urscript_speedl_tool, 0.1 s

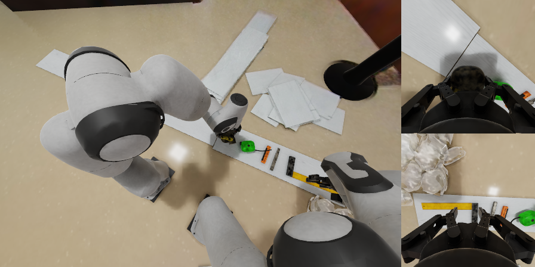R 552 666 -19, 0 100 0, -93 0 38, 55. L 157 751 250, 3 99 -11, 98 -1 20, 80. Camera 830, 0 94 33, 100 0 0

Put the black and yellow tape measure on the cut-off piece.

speedl(in_tool([0.000, 0.000, 0.000, 0.00, 0.00, 0.00]), a=5) # right
rq_move(89) # right
speedl(in_tool([0.008, 0.008, 0.063, -0.03, -0.01, 0.01]), a=5) # left
rq_move(136) # left
